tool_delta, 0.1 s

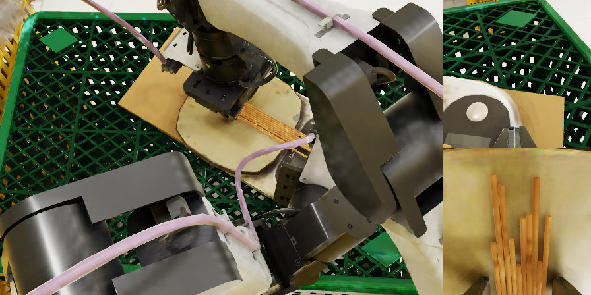R -24 681 342, 8 100 -6, 57 0 82, 31. L 100 684 275, 35 40 85, 93 -1 -37, 0. Camera 737, -6 92 38, 100 6 0

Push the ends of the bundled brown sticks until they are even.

R500500500500500500501 L503486502500500500500
